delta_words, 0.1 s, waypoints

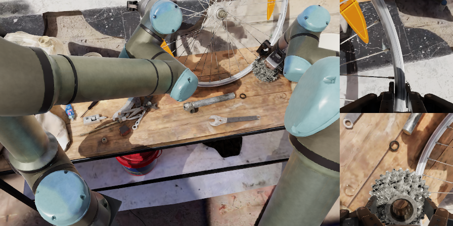R 370 715 709, -5 93 36, -70 -29 65, 76. L -89 515 800, -27 44 86, -96 -22 -19, 18. Camera 841, 0 82 57, 100 0 0

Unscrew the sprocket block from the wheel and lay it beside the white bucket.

R right 23 down 33 near 23 tipnear 9 cw 15 tipleft 3 close 40 L near 1 tipaway 0 close 18
